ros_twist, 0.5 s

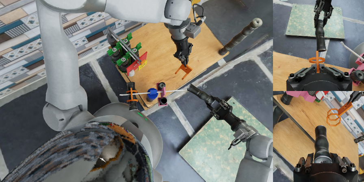R 482 -196 465, 29 80 -53, 74 16 66, 45. L 498 14 567, 0 -50 -87, -100 1 0, 6. Camera 128 8 1257, 16 14 -98, 67 -75 0

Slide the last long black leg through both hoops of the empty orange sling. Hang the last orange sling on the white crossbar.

right_twist: {linear: {x: 0.018, y: 0.046, z: 0.027}, angular: {x: 0.30, y: 0.08, z: -0.10}}
right_gripper: {position: 0.000}
left_twist: {linear: {x: 0.000, y: 0.000, z: 0.000}, angular: {x: 0.00, y: 0.00, z: 0.00}}
left_gripper: {position: 0.000}
